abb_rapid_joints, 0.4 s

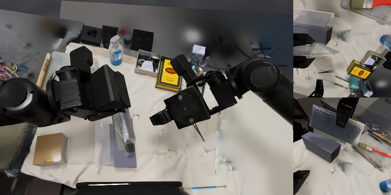R joints -70 -65 73 -112 -135 69 -15, 318 -118 206, -13 64 -76, 51 -61 -60, 99. L joints -71 49 -77 -132 170 -3 71, 336 3 224, 9 -44 -89, 18 -88 45, 25. Camera 150 6 846, 33 -14 -93, -4 -99 13
T_ROB_R: MoveAbsJ [-69.9,-65.2,72.7,-111.9,-134.9,68.7,-15.4], vmax, fine, tool0;
T_ROB_R: g_MoveTo 99.0;
T_ROB_L: MoveAbsJ [-71.0,49.3,-77.3,-132.1,170.2,-2.6,70.6], vmax, fine, tool0;
T_ROB_L: g_MoveTo 25.5;

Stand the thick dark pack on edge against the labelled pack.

T_ROB_R: MoveAbsJ [-56.4,-69.5,66.1,-128.8,-90.5,58.6,14.9], vmax, fine, tool0;
T_ROB_R: g_MoveTo 67.6;
T_ROB_L: MoveAbsJ [-77.0,56.9,-79.5,-137.6,175.8,4.8,88.5], vmax, fine, tool0;
T_ROB_L: g_MoveTo 0.0;
